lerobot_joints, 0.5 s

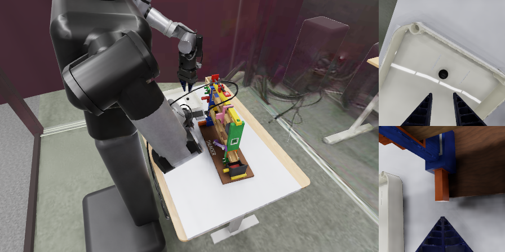R joints -30 -15 80 -88 19 54 28, 287 89 37, 61 34 -71, -11 -86 -51, 0. L joints -49 62 -67 -83 74 61 25, 346 309 74, 1 -1 -100, 51 -86 1, 29. Camera -19 -605 821, 26 64 -72, 92 -38 0
{"right_j1.pos": -30.4, "right_j2.pos": -15.1, "right_j3.pos": 80.1, "right_j4.pos": -88.1, "right_j5.pos": 19.0, "right_j6.pos": 54.4, "right_j7.pos": 28.0, "right_grip.pos": 0, "left_j1.pos": -48.6, "left_j2.pos": 62.1, "left_j3.pos": -67.4, "left_j4.pos": -83.1, "left_j5.pos": 74.4, "left_j6.pos": 61.0, "left_j7.pos": 24.8, "left_grip.pos": 28}

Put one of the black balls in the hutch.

{"right_j1.pos": -30.4, "right_j2.pos": -15.1, "right_j3.pos": 80.1, "right_j4.pos": -88.1, "right_j5.pos": 19.0, "right_j6.pos": 54.4, "right_j7.pos": 28.0, "right_grip.pos": 0, "left_j1.pos": -48.7, "left_j2.pos": 59.7, "left_j3.pos": -67.6, "left_j4.pos": -78.9, "left_j5.pos": 74.8, "left_j6.pos": 60.6, "left_j7.pos": 26.9, "left_grip.pos": 29}
